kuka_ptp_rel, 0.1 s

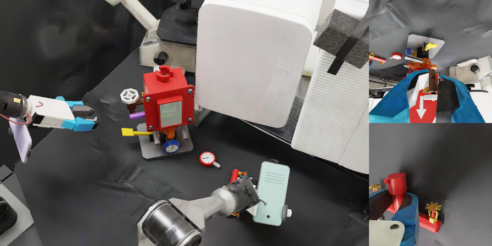R joints -9 98 -55 27 28 172, 424 -271 18, 46 12 -88, -82 -33 -47, 19. L joints -5 59 -59 -16 58 -20, 315 141 194, 65 -31 -69, 44 90 1, 18. Camera -191 -482 1119, 53 34 -78, 54 -84 0

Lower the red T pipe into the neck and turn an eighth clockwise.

R: PTP_REL {A1 1.18, A2 -2.67, A3 -1.45, A4 -2.82, A5 3.81, A6 0.81}
R: GRIP(0.0)
L: GRIP(17.7)
